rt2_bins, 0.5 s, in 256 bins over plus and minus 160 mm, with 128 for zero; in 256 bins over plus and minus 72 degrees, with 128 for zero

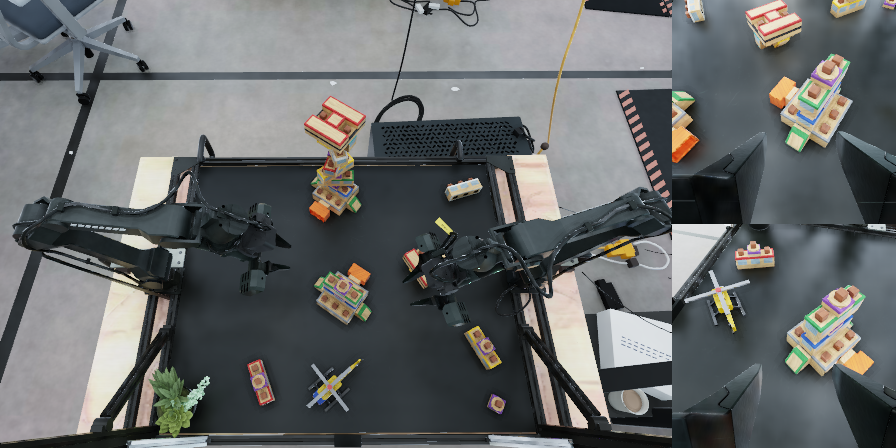R -82 -140 197, -19 74 -65, 97 25 0, 45. L -4 129 200, -1 -76 -65, -100 1 1, 45. Camera -295 17 1010, 41 0 -91, 0 -100 0

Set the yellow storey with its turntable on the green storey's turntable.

0 100 90 99 110 112 170 109 128 128 127 128 128 127 108
